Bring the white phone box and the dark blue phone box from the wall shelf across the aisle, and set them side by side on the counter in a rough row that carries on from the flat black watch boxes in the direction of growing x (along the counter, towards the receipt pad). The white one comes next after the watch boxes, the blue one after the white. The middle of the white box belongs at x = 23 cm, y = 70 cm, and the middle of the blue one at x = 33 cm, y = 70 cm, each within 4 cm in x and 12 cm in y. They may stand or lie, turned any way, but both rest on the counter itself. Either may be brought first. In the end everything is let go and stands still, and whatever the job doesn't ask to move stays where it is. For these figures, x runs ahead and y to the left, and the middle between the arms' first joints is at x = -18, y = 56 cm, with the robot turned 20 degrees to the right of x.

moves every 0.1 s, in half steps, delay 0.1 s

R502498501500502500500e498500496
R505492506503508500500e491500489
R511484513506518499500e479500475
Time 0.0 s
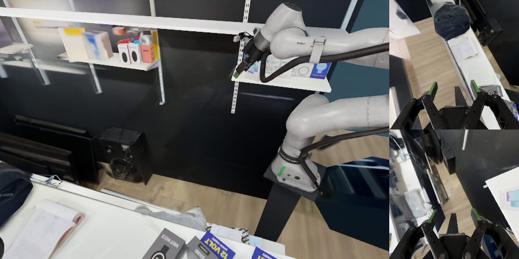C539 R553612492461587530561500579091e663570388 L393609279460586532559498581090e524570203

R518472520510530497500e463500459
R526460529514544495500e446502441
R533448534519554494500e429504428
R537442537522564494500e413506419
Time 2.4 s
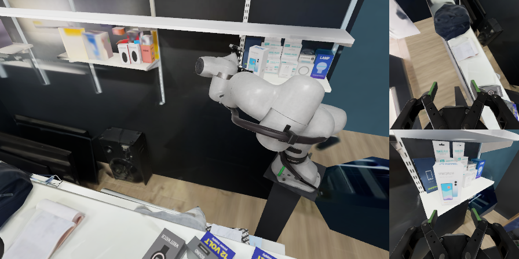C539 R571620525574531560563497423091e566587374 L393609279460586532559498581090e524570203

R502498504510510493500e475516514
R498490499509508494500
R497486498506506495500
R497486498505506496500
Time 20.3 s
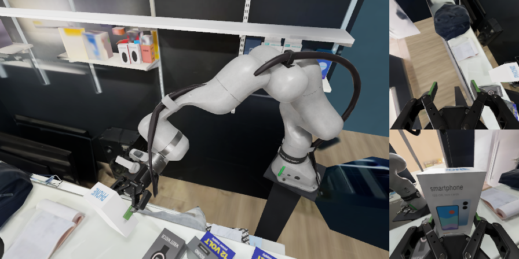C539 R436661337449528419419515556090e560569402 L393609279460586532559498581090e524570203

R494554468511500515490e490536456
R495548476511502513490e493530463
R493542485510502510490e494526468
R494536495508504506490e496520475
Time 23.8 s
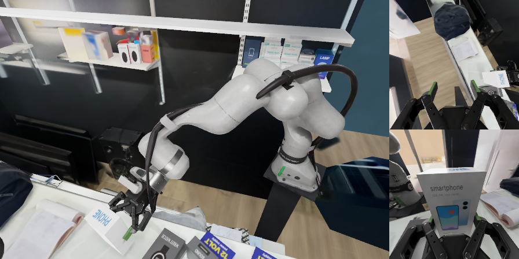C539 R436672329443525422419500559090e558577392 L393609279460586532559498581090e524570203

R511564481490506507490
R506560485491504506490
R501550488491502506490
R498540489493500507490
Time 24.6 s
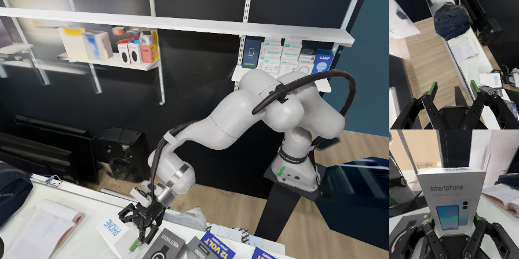C539 R439685327438520424423500564090e556584389 L393609279460586532559498581090e524570203

R493518490496496505490
R490520493
R490522493
R489518492
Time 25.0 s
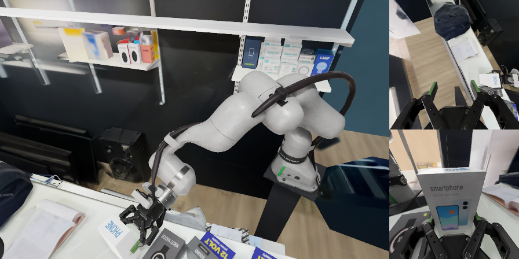C539 R439687327438520424423500563090e556585388 L393609279460586532559498581090e524570203

R488512489e493526485
R488508489e495524486
R488508489
R491508489
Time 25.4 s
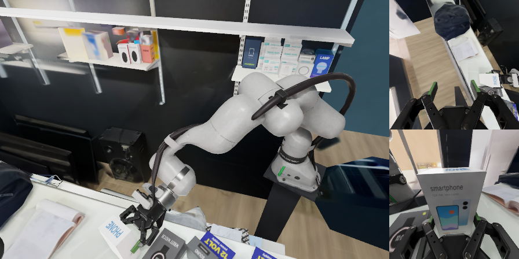C539 R439688327438519424423499563090e555586387 L393609279460586532559498581090e524570203

R491508489
R490510490
R490510490
R490510490
R490510490
R490510490
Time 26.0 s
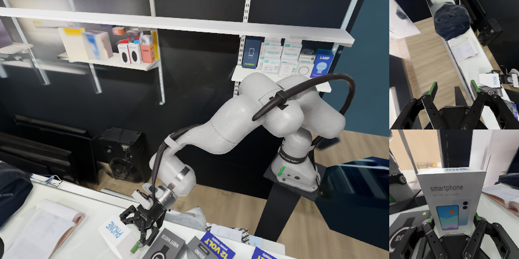C539 R439688327438519424422499563090e555586386 L393609279460586532559498581090e524570203

R491510491
R493510493
R496508495
R500508497
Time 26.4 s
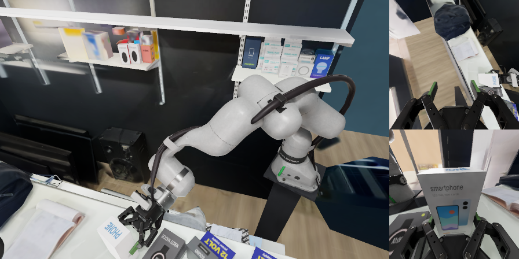C539 R438688326438517423422499562090e555588386 L393609279460586532559498581090e524570203

R501508498
R501508498
R501508498
R501508498501500496514
R503508500
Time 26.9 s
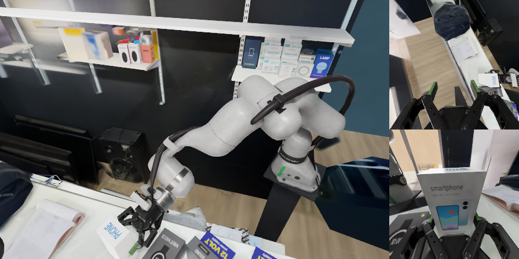C539 R437688326438516423422499562090e555588386 L393609279460586532559498581090e524570203

R503508500
R503510500
R505514504
R506516505
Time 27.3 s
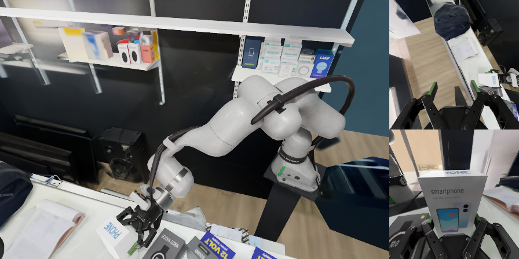C539 R437687326438516423422498562091e555588386 L393609279460586532559498581090e524570203

R506518505
R506518505
R506518505
R506518505
R512518507
R521516508
R530512517
R541508525
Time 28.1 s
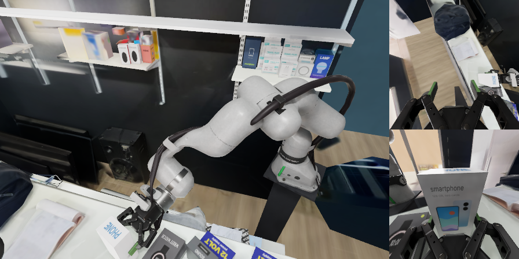C539 R437688326438516423422499562091e555588386 L393609279460586532559498581090e524570203

R552504540
R561498552
R560492574507502493500
R557488591517504487500e541428518
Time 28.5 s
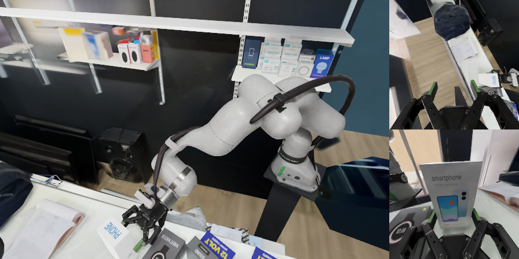C539 R441691332438518424423501563091e556586387 L393609279460586532559498581090e524570203

R550482578517504487500e542432513
R549482582521506481500
R553486583524506478500
R551490579525506476500
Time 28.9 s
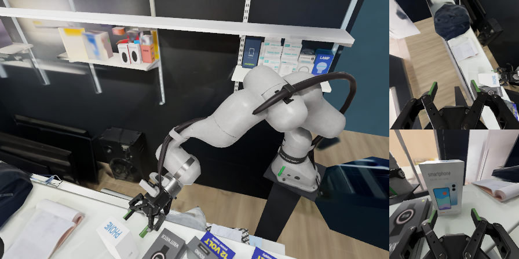C539 R443690343437527427424500566091e559580388 L393609279460586532559498581090e524570203

R551490586523506475500
R552492585522506476500
R550494581521506478500
R547494561516504482500
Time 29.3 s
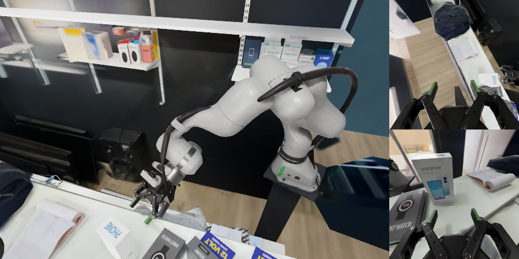C539 R446690355437541434427500569091e562574390 L393609279460586532559498581090e524570203

R544494549515502483500
R542496541513502485500
R537496537512502487500
R535494533511502488500
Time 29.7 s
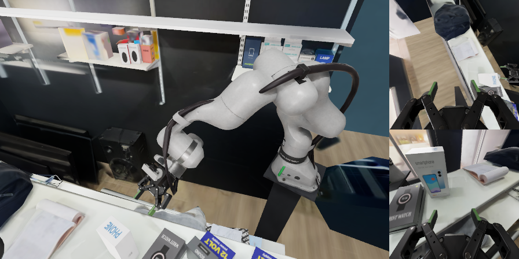C539 R449690363439550439429500571091e564570393 L393609279460586532559498581090e524570203

R533494529508500489500
R533494526508500489500
R533494526507500490500
R533494526509500491500
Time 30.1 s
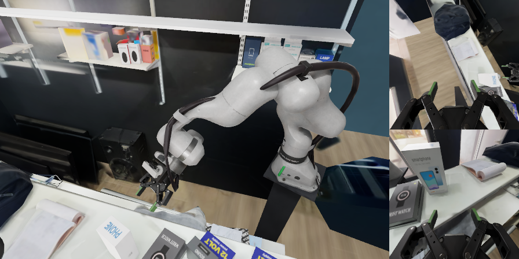C539 R450690366440554441430500571091e565569393 L393609279460586532559498581090e524570203

R532494524509500491500
R530494517506500492500
R527494510505498494500
R528494506
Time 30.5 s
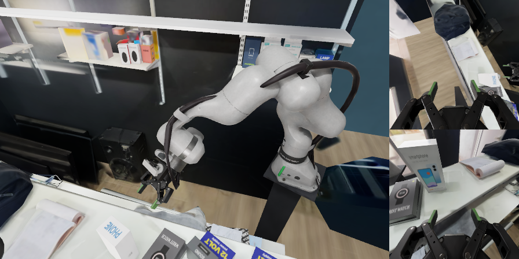C539 R450690368440556442430500572091e566568394 L393609279460586532559498581090e524570203

R528496506
R527494507
R525494506
R525494506
R525494506
R525494506
R525494506
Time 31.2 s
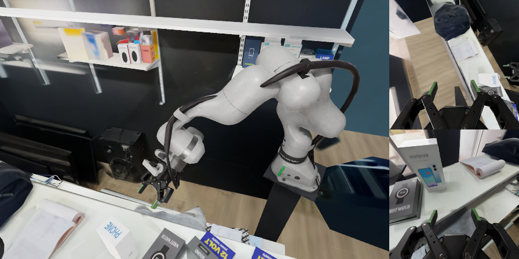C539 R451690368441556442430500571091e566568394 L393609279460586532559498581090e524570203

R522492504
R516492502
R510496500
R506500499
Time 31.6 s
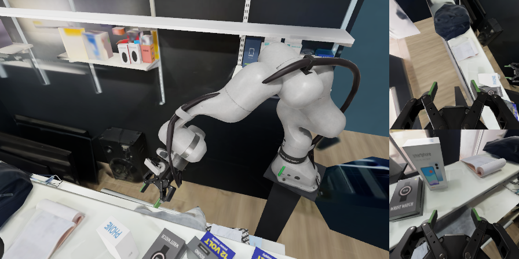C539 R453689369442558443430500571091e567566395 L393609279460586532559498581090e524570203

hold
hold
R498506516501504498500e497502500
R495518561505516494500e494504501
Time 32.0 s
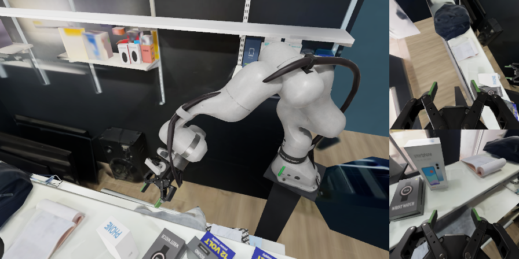C539 R454689369442558443430500571091e568566395 L393609279460586532559498581090e524570203

R489532631509534487500e490508500
R489542712514554481500e484512501
R495546788518574476500e480518498
R499536722513558482500e482520494
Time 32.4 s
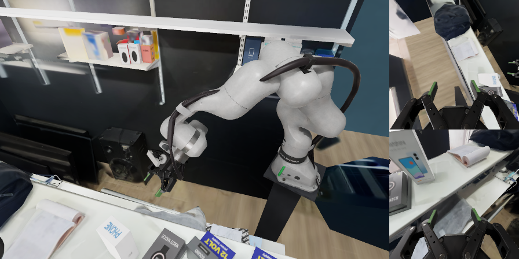C539 R453693390438566457444501583091e567566396 L393609279460586532559498581090e524570203

R515526758516570482500e478524489
R541510804519588481500e478528486
R535506741515570486500e480526483
R561480787519584491500e479528485
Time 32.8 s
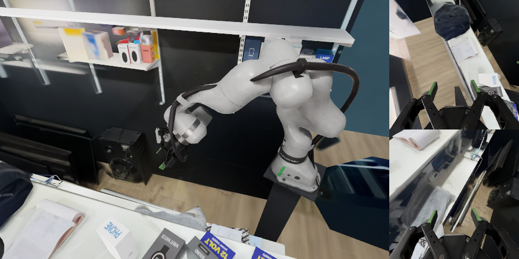C539 R457695433435575488479497598091e565567397 L393609279460586532559498581090e524570203

R598446824522602496500e477530484
R581450752518582499500e481528481
R613416773521594505500e481528481
R649378781527606514500e482530480
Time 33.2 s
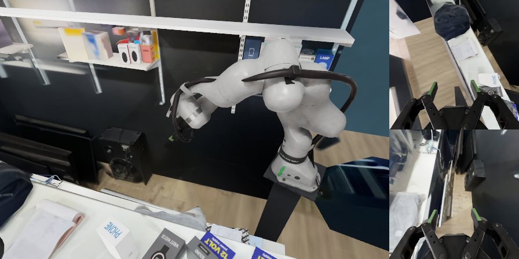C539 R471688477441577525524488596091e563569398 L393609279460586532559498581090e524570203

R618398712523582512500e485528477
R645366712527588520500e485530477
R673338700532596528500e486530475
R633368646527574524500e487528473
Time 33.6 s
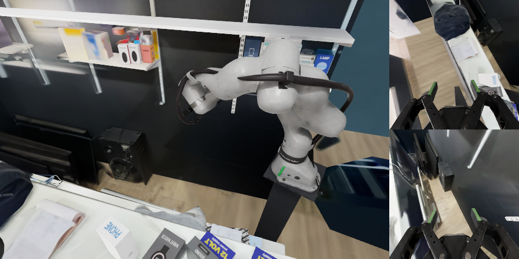C539 R494670514457569559567481571091e562570398 L393609279460586532559498581090e524570203

R650350634530576530500e487528473
R662338613534576535500e488528472
R679320601538580540500e490528470
R667328577536572539500e492526470
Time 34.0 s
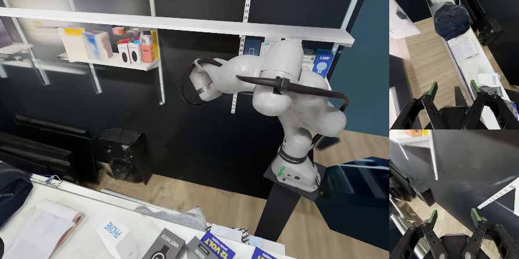C539 R522647537480554582593485533091e562571396 L393609279460586532559498581090e524570203

R631356548533556534500e493524473
R578400522525536523500e493524475
R530440507518518513500e492524477
R497466498511506505500
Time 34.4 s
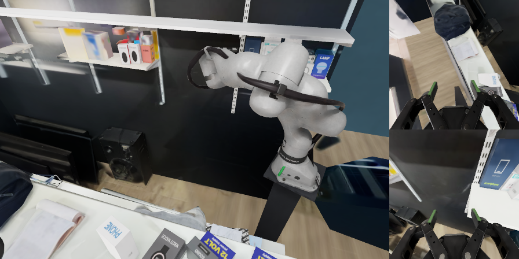C539 R546628546500540592600499500091e562572395 L393609279460586532559498581090e524570203

R482478497509500501500
R480484498506496499500
R478486499506496499500
R478488499504496498500
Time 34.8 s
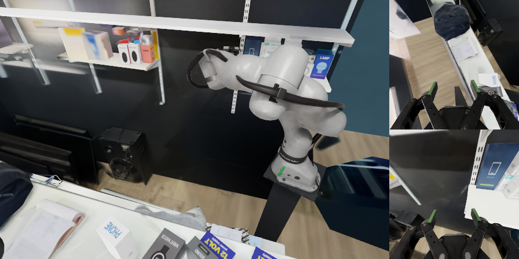C539 R546627545501539592600501499091e561573393 L393609279460586532559498581090e524570203

R477488501504496498500
R477488501504496498500
R477488501
R477488501
R477488501
R477488501
R478488499
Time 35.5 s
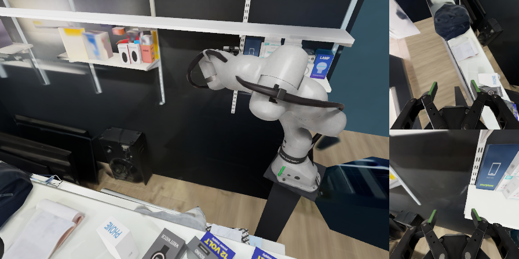C539 R546626545501538592600500499091e561573393 L393609279460586532559498581090e524570203

R480490500
R486494502
R490496503
R493498503
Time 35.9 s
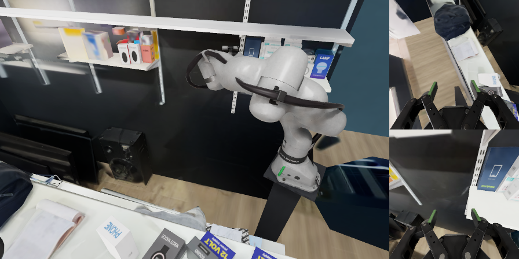C539 R544625545500537593600499500091e561574392 L393609279460586532559498581090e524570203

R493498503
R493498503
R493498503
R493498503
R495498504
R495500504
R498500503
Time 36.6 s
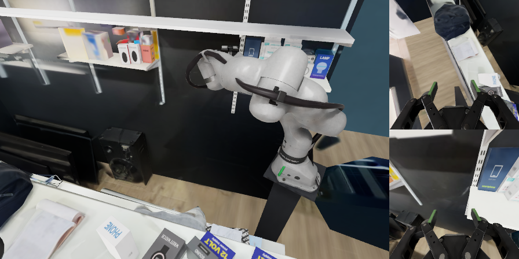C539 R544625545500537593600500501091e561574392 L393609279460586532559498581090e524570203

hold
R502500504
R502500504
R527494520504502501500
R552488533510502500500
R565486543512502501500
R582482550516504499500
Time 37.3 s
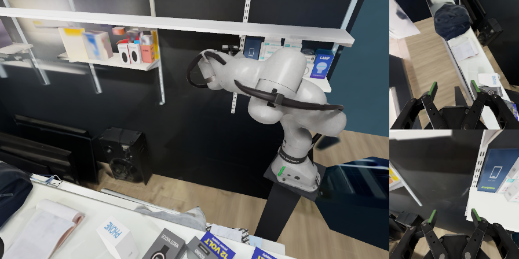C539 R547624548500536593600500500091e558578392 L393609279460586532559498581090e524570203

R591480551518504499500
R593476553520504500500
R575476542518502499500
R575472542520500497500
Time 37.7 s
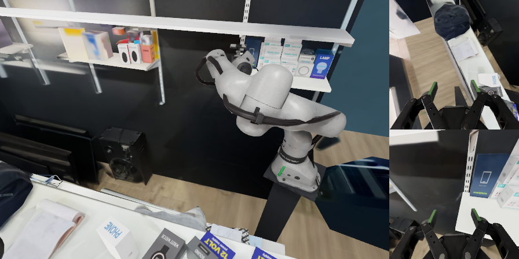C539 R557623554502531595600500498091e552588391 L393609279460586532559498581090e524570203

R574468544521500498500
R582466550521500498500
R569468541518498496500
R571466545519498494500
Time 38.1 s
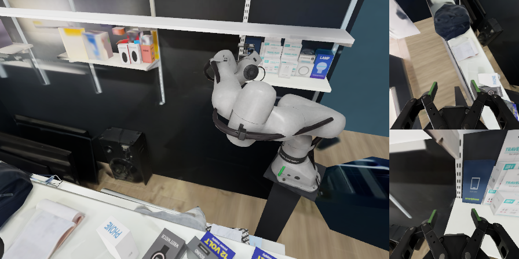C539 R568621560504524597600502495091e545602393 L393609279460586532559498581090e524570203

R572466547519498494500
R577464551521498495500
R564466544516498495500
R554470549515496493500
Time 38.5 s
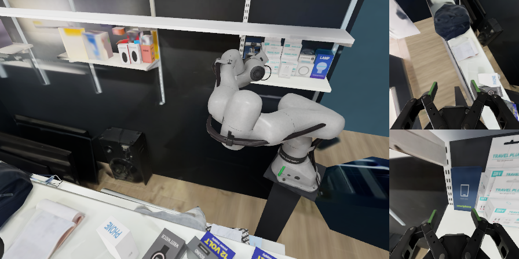C539 R578619566506517598600502494091e539612400 L393609279460586532559498581090e524570203

R538472550512494494500
R528474550511494495500e484514560
R520474547509494494500e487502555
R514476542508496496500
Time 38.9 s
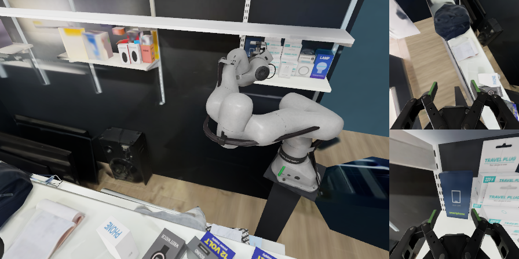C539 R585618572507514599600502493091e536618408 L393609279460586532559498581090e524570203

R507478537508494496500
R504478535505494496500
R501480533505494496500e495486534
R502480531505494496500
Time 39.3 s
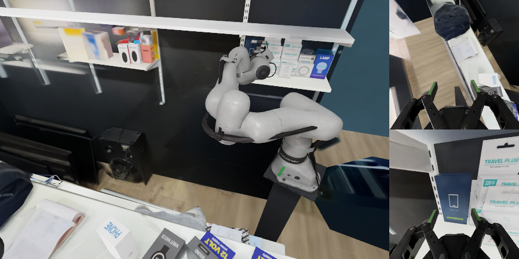C539 R587617576507513599600501493091e535619413 L393609279460586532559498581090e524570203

R502482531505494496500
R502482531505494496500
R501482526505494496500
R499484522504494498500
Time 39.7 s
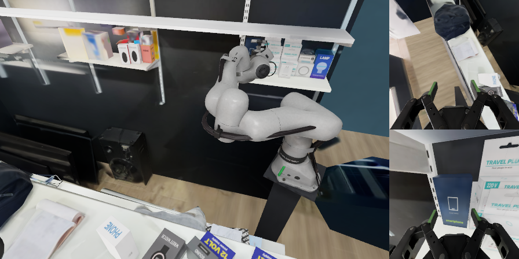C539 R588617579507512599600501493091e535619416 L393609279460586532559498581090e524570203

R498484516504494498500
R497484515504494498500
R497484515504494498500
R497484515504494498500
R497484515504494498500
R498484516504494498500
R498486516502494497500
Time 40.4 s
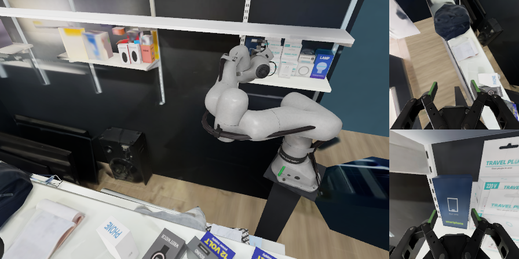C539 R588617579507512599600501493091e534619417 L393609279460586532559498581090e524570203

R502488511
R503494507
hold
hold
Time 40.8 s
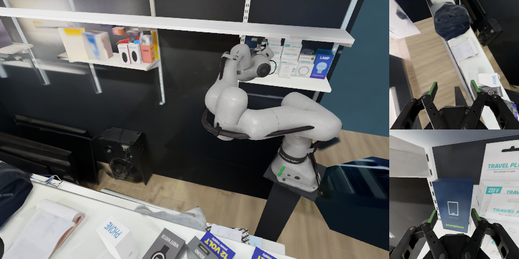C539 R588615581505511599600501494091e534618419 L393609279460586532559498581090e524570203

hold
hold
hold
hold
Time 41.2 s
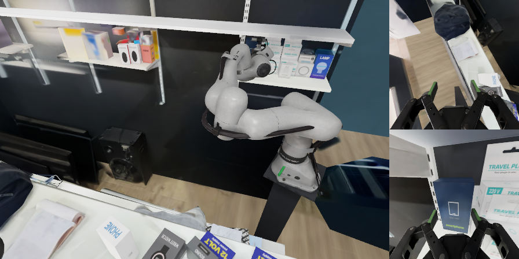C539 R588615581505510599600500495091e534618419 L393609279460586532559498581090e524570203

hold
hold
hold
hold
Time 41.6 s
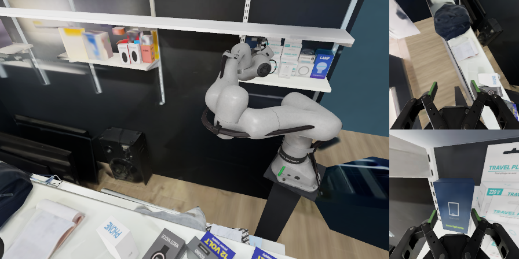C539 R588615581505511599600500495091e534617419 L393609279460586532559498581090e524570203

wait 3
R498500503501502498500
R494500508
R489500509
R485500511
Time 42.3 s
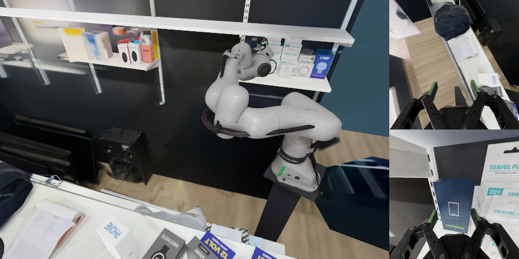C539 R588615582504511599600500496091e534616419 L393609279460586532559498581090e524570203

R487500511501506498500
R486502509500506500500
R490502510500512500500
R492504511500516500500
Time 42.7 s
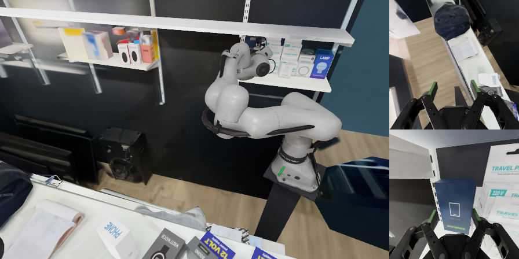C539 R586614582505510599600500495091e534616419 L393609279460586532559498581090e524570203

R495506514500520500500
R497506515499520502500
R497506518499522502500
R499508519498522503500
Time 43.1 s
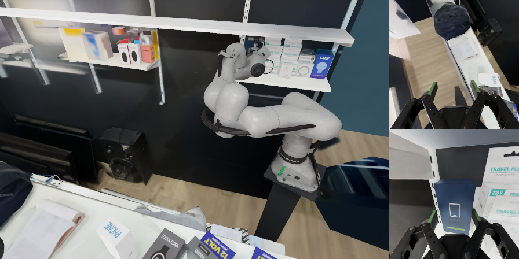C539 R586614583512509599599499488091e534615420 L393609279460586532559498581090e524570203

R500508520498524503500
R502506524498524503500e499488542
R502506524498520503500e499494539
R505506524498516503500
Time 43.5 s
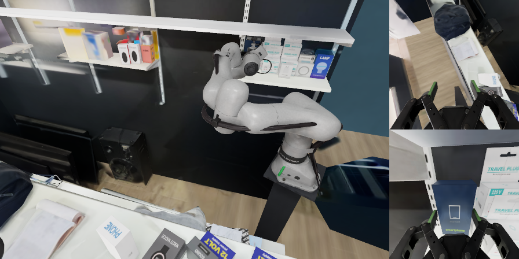C539 R588614584522510597598499478091e534613423 L393609279460586532559498581090e524570203

R505508521500512503500
R505508516500508503500
R505508511500508503500
R501508506499506502500
